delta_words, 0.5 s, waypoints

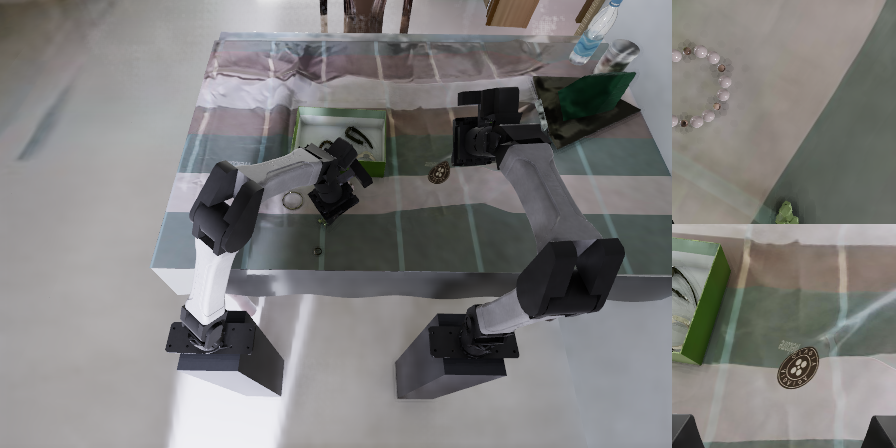R 291 676 551, -6 74 67, 100 0 9, 30. L -33 856 507, 20 97 14, 52 2 -86, 48. Camera 886, 0 87 49, 100 0 0

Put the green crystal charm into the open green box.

R right 0 tipaway 0 open 1 L left 3 down 18 near 2 tipnear 2 cw 1 tipleft 2 open 2
